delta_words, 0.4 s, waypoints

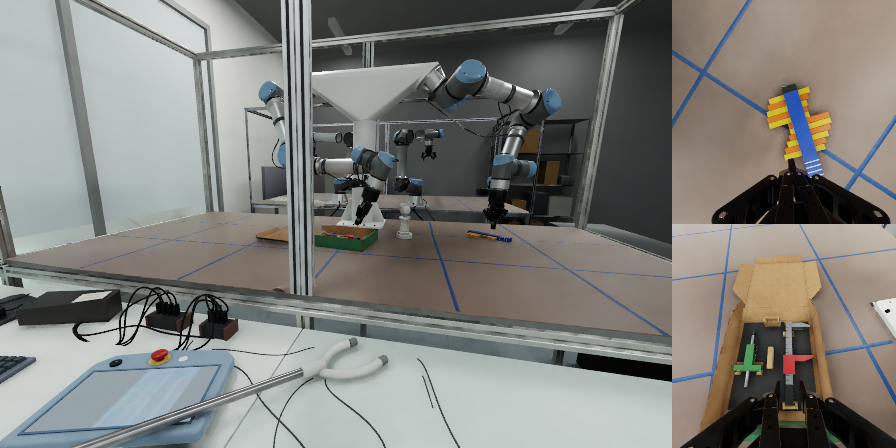R 102 247 1279, -36 92 16, 41 1 91, 30. L 732 275 1305, -4 100 -1, 95 4 31, 0. Camera 341, 0 20 98, 100 0 0

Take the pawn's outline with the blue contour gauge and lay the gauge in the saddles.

R right 0 close 1 L right 54 up 11 away 6 tipaway 3 ccw 18 tipright 1
